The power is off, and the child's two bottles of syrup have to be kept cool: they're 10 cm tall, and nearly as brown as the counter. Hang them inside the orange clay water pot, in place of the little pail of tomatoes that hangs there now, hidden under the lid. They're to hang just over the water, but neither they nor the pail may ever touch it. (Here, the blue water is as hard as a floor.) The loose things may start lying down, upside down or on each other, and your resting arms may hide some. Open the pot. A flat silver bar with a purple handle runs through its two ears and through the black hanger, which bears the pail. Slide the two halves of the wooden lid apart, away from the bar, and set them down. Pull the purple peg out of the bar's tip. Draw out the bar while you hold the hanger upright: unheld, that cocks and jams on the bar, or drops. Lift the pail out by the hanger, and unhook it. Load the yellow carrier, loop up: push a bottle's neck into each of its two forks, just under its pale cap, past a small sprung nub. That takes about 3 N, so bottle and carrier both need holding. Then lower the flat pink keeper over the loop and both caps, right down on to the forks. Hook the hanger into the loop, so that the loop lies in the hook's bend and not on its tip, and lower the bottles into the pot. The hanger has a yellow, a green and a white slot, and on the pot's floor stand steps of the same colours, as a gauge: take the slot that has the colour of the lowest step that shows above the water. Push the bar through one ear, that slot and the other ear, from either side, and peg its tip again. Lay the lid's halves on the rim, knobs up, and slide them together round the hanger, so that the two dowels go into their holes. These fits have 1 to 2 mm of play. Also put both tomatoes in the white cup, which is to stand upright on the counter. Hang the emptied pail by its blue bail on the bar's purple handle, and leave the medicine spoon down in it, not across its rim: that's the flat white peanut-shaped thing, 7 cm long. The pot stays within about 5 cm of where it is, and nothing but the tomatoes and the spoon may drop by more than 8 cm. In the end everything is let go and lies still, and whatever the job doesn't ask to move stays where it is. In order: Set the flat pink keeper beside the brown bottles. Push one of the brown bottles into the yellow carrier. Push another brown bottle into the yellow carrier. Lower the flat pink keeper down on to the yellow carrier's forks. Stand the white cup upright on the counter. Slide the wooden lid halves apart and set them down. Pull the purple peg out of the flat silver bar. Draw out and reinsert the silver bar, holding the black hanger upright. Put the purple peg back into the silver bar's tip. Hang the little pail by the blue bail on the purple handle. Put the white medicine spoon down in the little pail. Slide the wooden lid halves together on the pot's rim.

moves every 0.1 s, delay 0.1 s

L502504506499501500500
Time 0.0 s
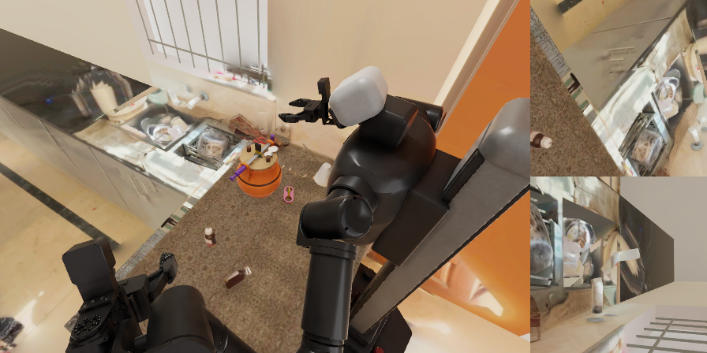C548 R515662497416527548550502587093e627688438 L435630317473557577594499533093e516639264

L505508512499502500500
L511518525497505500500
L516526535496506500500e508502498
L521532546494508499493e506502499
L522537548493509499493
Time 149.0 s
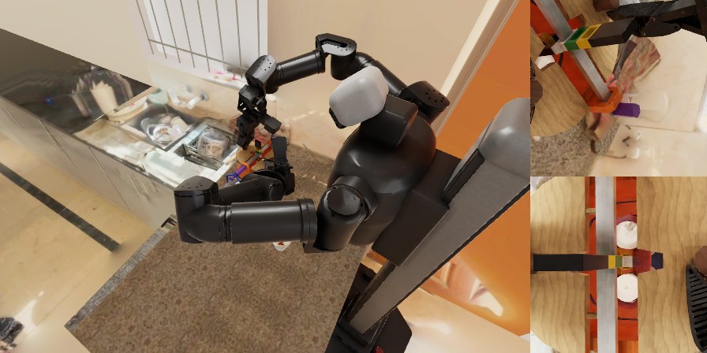C548 R479690469484598512439500421018e566603479 L506690449487550586599500515018e462621336

R510500494 L496499504
R509500494 L499499502
R505500497e504504504
R502500499e502505502
hold
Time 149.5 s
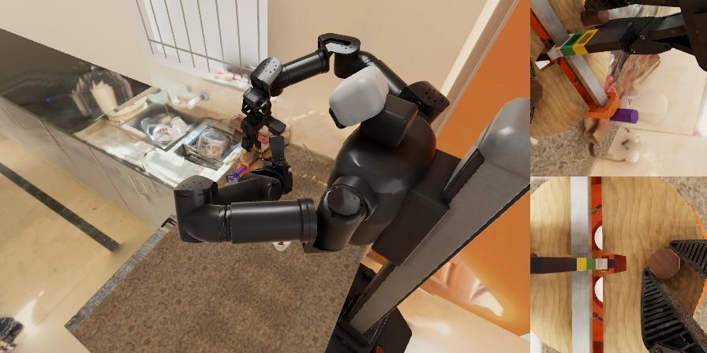C548 R483691467484598513439500421018e569603481 L505690450487550586599500515018e462620336

hold
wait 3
L498500501
L495500501
L494500502
L493500503
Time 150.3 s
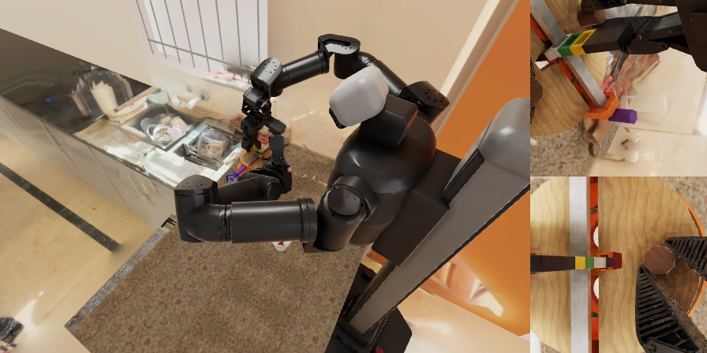C548 R483691467484598512439500421018e569604481 L504690451487550586599500514018e462620336

L493500504
L493499504
L496500502
L498500501
hold
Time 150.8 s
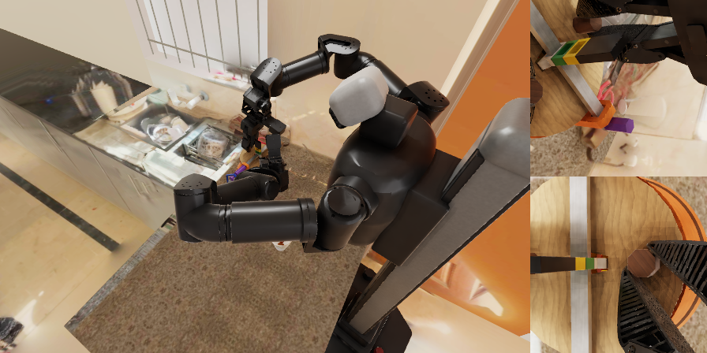C548 R483691467484598512439500421018e569604481 L502690452487550586599500514018e462619336

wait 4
R500500500500500500517 L499500500500500500517
R500500500500500500517 L499500500500500500517
R500500500500500500514 L499500500500500500515
R500500500501500500506 L501499499500500500506
L502499499
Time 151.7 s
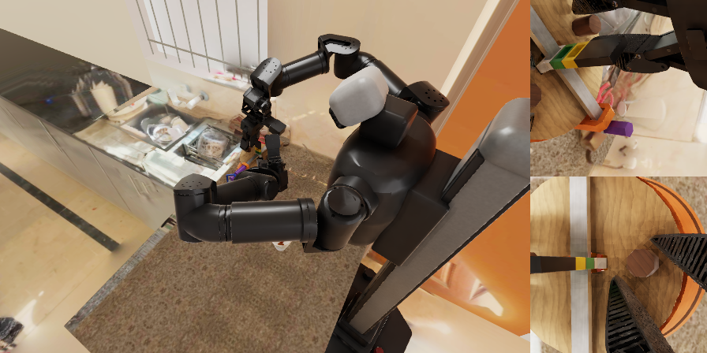C548 R483691467484598512439500421033e569604481 L501690453487550586599500515033e462619336

L502500500
hold
hold
R500493501 L502496495
R500488501 L502491490
R496474498 L501481478
